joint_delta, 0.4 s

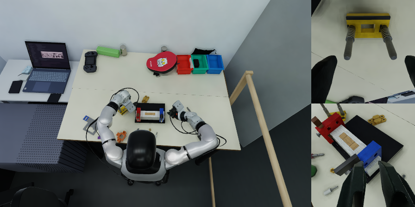R joints -100 -85 123 -9 98 3 28, 318 -133 152, 46 68 -57, 74 -65 -18, 18. L joints -87 41 -86 43 12 -19 -77, 384 169 103, 18 19 -97, -74 68 -1, 81. Camera -155 -40 1126, 48 0 -88, 3 -100 2

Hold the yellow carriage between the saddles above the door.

R500500500500500500500499 L532468488559520480547501
